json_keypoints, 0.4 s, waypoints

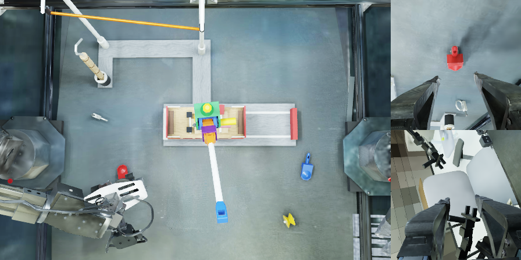R -132 -284 355, -58 69 -44, 36 -27 -89, 32. L -65 210 64, 24 9 -97, -33 94 0, 44. Camera -3 4 857, 8 2 -100, 1 -100 -2
{"right": {"points": [-63.3, -366.5, 408.0, -141.9, -277.0, 377.9, -122.8, -291.3, 331.2]}, "left": {"points": [-92.8, 199.8, 180.1, -75.2, 240.2, 64.0, -53.8, 179.8, 63.9]}}

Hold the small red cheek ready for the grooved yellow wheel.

{"right": {"points": [-63.4, -366.3, 408.1, -141.9, -276.6, 378.2, -122.8, -291.0, 331.3]}, "left": {"points": [-87.2, 200.2, 146.8, -67.2, 242.2, 31.5, -46.1, 180.7, 31.1]}}
